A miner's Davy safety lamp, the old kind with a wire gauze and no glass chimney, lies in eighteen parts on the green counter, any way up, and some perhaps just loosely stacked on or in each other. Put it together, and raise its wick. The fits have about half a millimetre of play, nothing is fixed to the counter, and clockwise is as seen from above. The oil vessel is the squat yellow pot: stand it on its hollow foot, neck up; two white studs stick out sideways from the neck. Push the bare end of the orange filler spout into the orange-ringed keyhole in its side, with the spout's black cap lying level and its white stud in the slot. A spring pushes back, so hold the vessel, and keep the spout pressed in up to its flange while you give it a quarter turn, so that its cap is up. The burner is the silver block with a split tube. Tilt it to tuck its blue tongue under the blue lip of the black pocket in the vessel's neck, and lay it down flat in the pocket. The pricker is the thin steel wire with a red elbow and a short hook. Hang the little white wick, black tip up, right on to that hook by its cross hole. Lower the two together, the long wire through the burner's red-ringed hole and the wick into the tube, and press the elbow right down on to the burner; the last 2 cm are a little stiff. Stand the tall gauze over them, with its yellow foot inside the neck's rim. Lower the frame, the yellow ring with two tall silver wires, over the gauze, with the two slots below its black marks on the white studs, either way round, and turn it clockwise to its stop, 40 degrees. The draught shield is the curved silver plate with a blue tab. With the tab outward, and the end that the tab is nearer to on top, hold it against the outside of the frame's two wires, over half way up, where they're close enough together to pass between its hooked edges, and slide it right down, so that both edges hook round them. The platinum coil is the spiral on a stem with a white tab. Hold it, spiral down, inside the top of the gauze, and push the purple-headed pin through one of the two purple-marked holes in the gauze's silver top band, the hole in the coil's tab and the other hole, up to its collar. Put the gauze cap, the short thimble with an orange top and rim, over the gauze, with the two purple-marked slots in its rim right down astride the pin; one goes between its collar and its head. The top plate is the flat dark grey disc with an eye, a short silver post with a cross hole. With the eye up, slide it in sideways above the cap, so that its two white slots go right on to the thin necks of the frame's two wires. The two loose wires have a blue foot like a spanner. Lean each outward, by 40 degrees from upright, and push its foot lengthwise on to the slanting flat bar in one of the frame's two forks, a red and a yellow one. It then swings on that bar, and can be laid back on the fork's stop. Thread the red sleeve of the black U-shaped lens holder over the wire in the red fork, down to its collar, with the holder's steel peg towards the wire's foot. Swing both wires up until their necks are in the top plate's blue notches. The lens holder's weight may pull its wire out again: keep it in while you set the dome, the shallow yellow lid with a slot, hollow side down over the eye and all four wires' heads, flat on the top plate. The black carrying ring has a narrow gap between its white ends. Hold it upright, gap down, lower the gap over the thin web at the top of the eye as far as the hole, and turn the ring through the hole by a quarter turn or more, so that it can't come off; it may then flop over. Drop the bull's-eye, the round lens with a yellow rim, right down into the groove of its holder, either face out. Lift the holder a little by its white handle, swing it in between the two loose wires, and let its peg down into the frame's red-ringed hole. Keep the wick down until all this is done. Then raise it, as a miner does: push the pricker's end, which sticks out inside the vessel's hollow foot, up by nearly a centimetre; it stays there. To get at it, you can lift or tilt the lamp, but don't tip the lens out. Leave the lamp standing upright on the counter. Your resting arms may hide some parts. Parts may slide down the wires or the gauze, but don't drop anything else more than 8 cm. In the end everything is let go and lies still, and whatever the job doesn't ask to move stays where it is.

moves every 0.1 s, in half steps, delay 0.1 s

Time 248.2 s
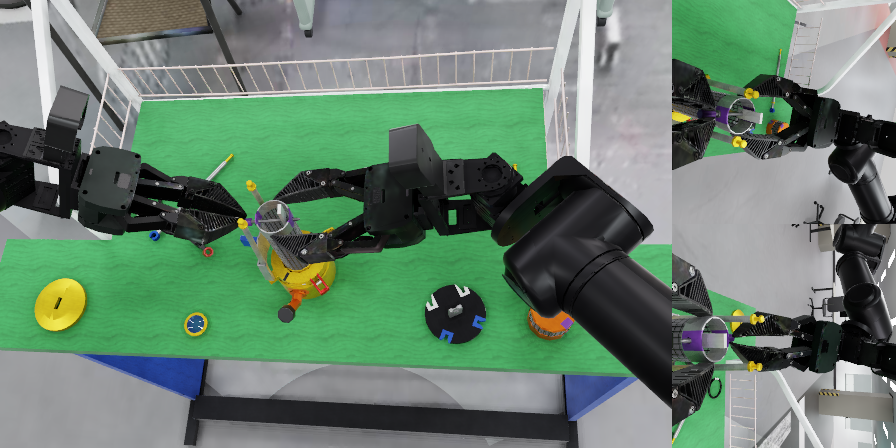C565 R454670324402521505505500600043e556630248 L448669324587547489498481402008e342633262

hold
hold
hold
hold
L506500500
L510500499
L508500499
L506500498
L502500498
L500500498
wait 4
L504500500
L508500499
L510500499
L512500499
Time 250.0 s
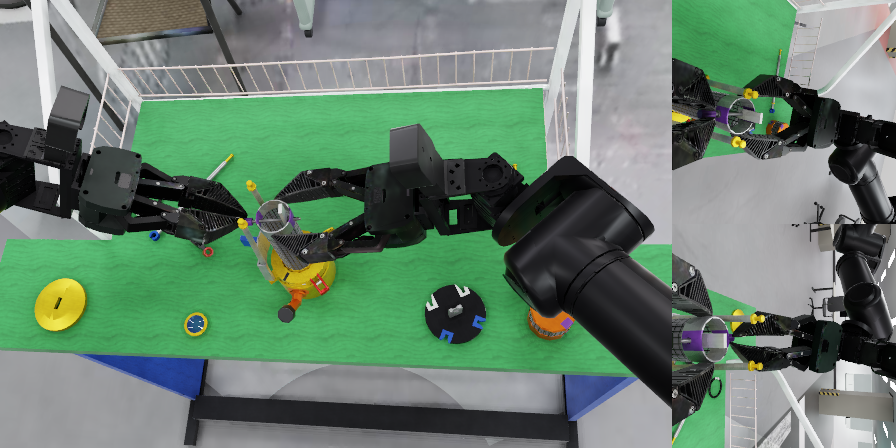C565 R454670324402521505506500600043e556630248 L448669324587548489498481402008e342633262

L508500497
L504500498
L500500498
L498500498
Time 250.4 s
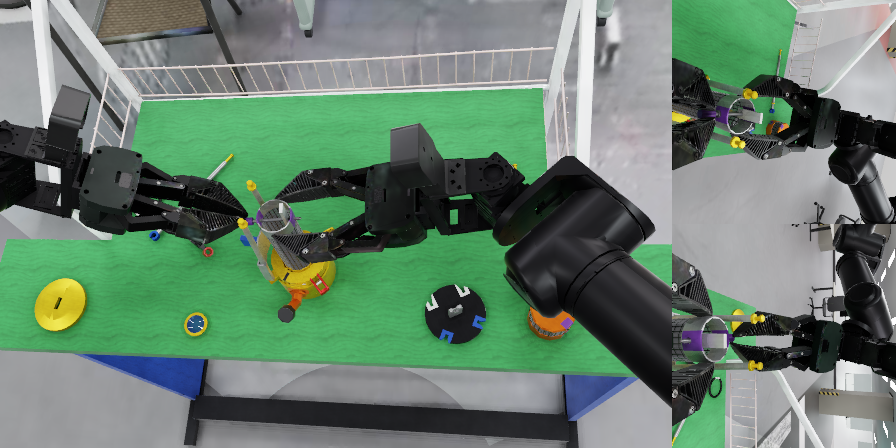C565 R454670324402521505506500600043e556630248 L448669324587548489498481402008e342633262

hold
hold
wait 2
L500500500500500500514
L500500500500500500508
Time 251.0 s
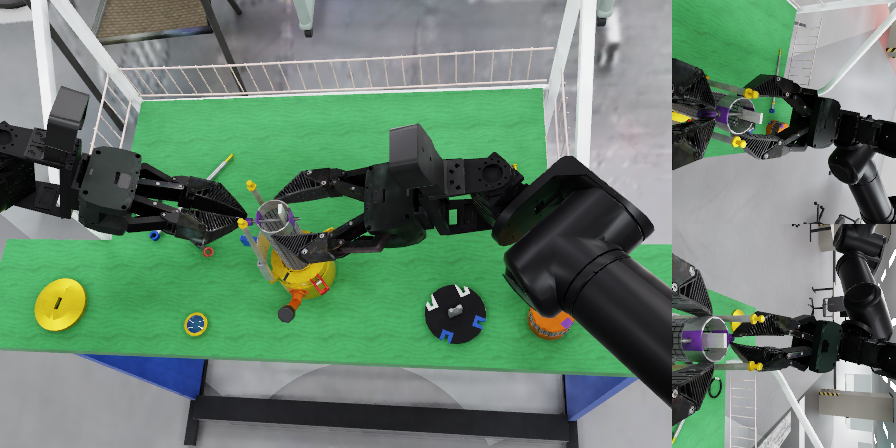C565 R454670324402521505505500600043e556630248 L448669324587547489498481402012e342633262

L500500500500500500506
hold
hold
hold
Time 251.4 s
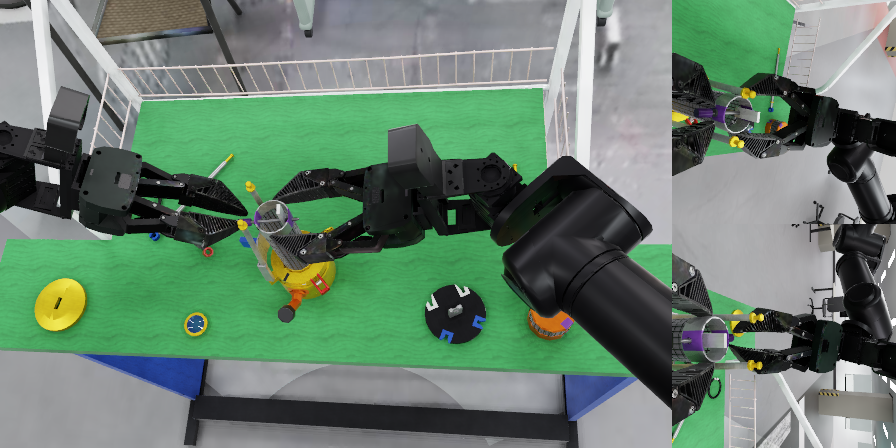C565 R454670324402521505505500600043e556630248 L448669324587547489497481402015e342633262

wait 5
R502500500500500500514
R502500500500500500512
R502500500500500500510
R500500502500500500505
hold
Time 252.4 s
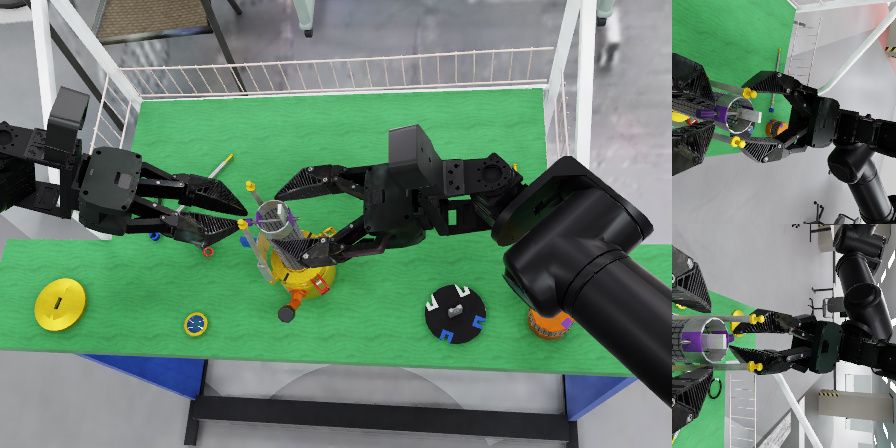C565 R454671324402521505505500600053e556630248 L448669324587547489497481402015e342633262

hold
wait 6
R524496498500500502517 L482492501
R546490496500500502517 L466482505
R564500497500508498514 L456474506
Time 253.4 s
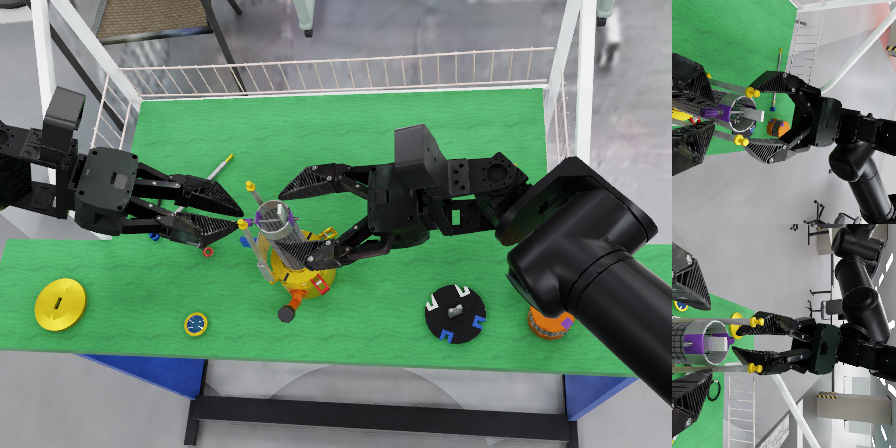C565 R460670323402520505506500600067e558628245 L444667324587548488498481402015e339631261

R564504493500510496506 L456474502504500502500
R563516483498514494500 L453478492509498507500
R560520479498518494500 L454482480511496511500
R562526475498518494500 L454484476513496513500
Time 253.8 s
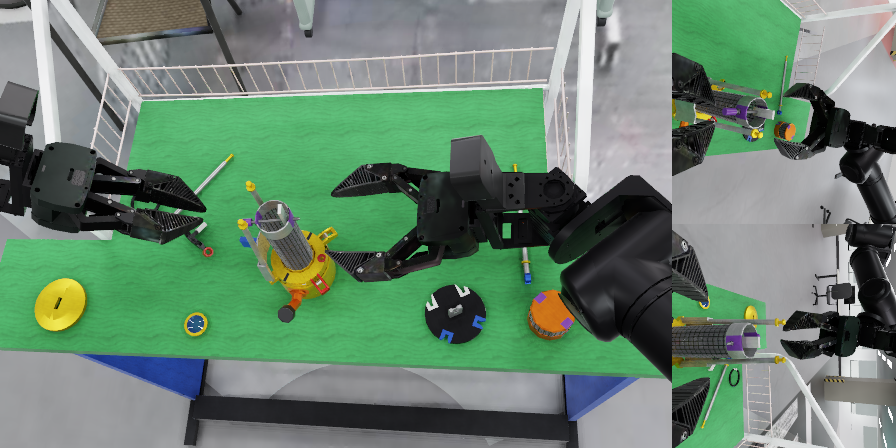C565 R473673320404525516517501599070e565625238 L433663322584553494501487401015e333625256

R537518481498510496500 L472490482509498509500
R537520481498510496500 L468488483507496507500
R550524480498514494500 L456486478509494509500
R566534474497518492500 L444484479511492513500
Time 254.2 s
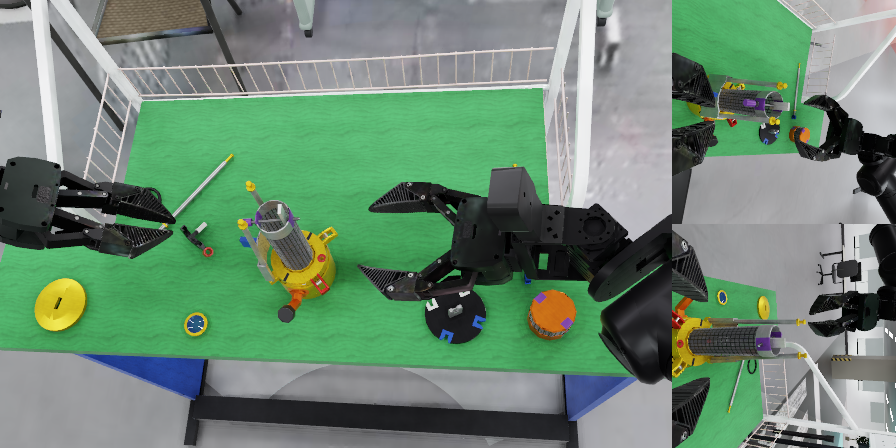C565 R482677317407528523525502597070e569622231 L426661320581559500506492400015e326618250

R539520481498512494500 L468490481507496507500
R539520481498512494500 L466490483506494505500
R550522480498516494500e515484459 L454488480506492505500
R566532474495518492500e516482454 L444486481507492507500
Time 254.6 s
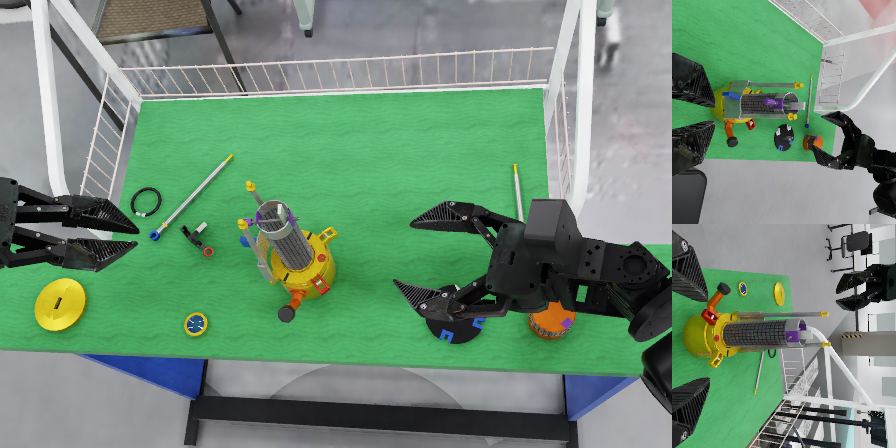C565 R494683313412533534537503593070e573617222 L415659316577563509512498401015e320604240

R541518483498512496500 L465492485502494506500
R541516487500512496500 L463494485500492502500
R553522484498516494500 L454492482502488498500
R566530476495518492500 L440496483500486500500
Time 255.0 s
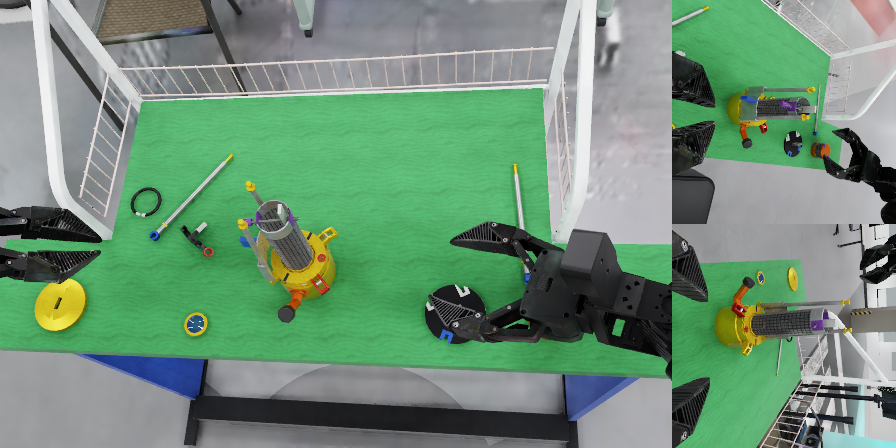C565 R503686310417536542546502589070e575614217 L407657314576564515519501402015e318590234

R541520481498512496500 L462498483498492500500
R541520483498514496500 L487500493e505470494
R555524481496518494500 Le502486502
R564532477493518493500
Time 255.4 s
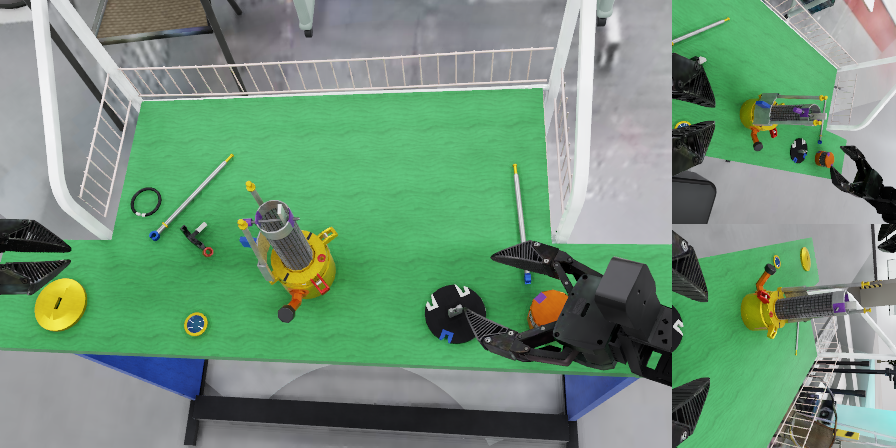C565 R515692306425541551557502582070e576610212 L402657311575564517522499403015e318580229

R541520483498512496500
R543522482498514496500
R557528481496518494500
R564532477495518492500
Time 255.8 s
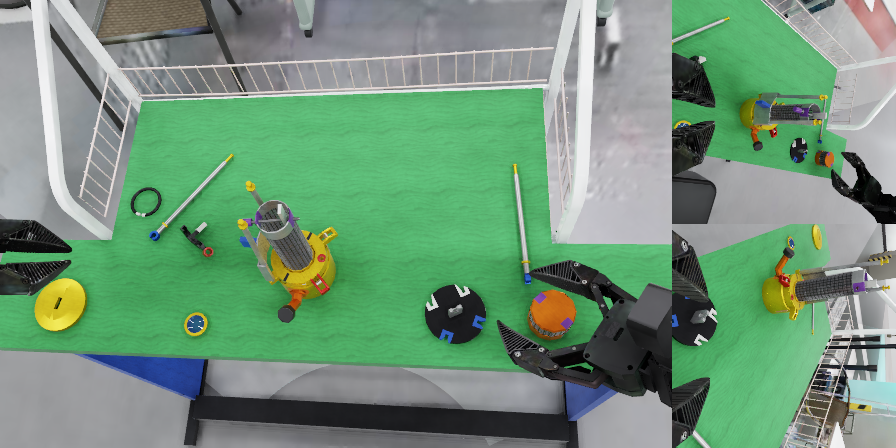C565 R524696303431544557565502576070e577607209 L403657311575564517522500403015e318580230

R543522482498514494500
R535520485498512496500
R531518487498510498500
R533518485498510496500
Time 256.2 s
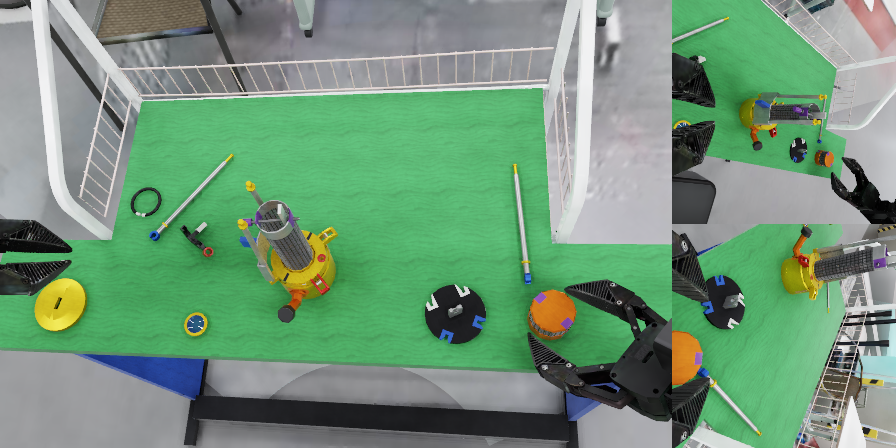C565 R532700301438547562571501570070e577605207 L403657311575564517522500403015e318580230

R527514488498508496500
R521512490498506498500
R518510495
R516508495500504498500
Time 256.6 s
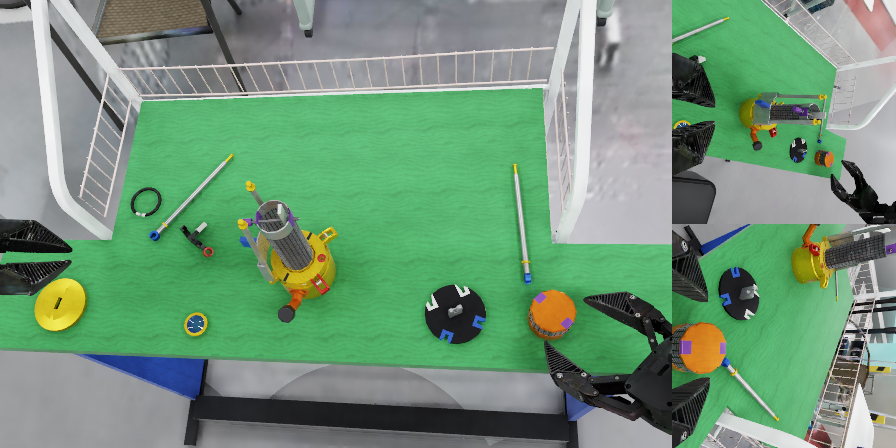C565 R537702299441549565575501567070e577605206 L403657311575564517522500403015e318580230

R513508493500506498500
R513508493
R511508493498504498500
R510506495
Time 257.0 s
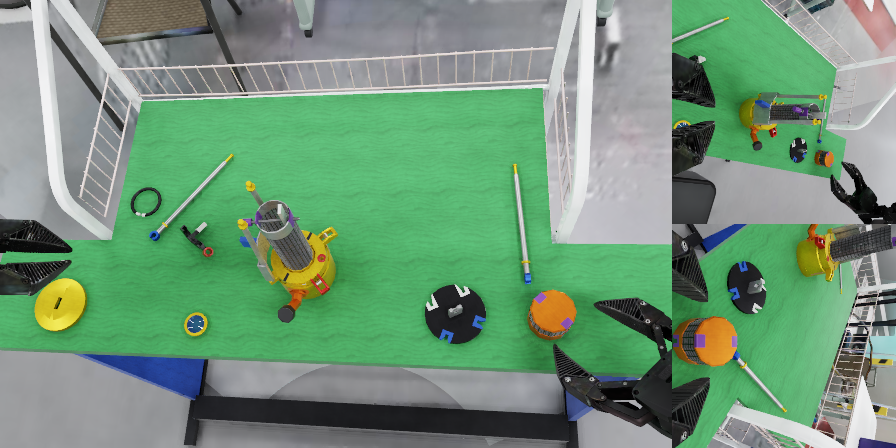C565 R539704298444549566576500565070e577605206 L403657311575564517522500403015e318580230

R504502496
hold
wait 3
R493508509
R485514517
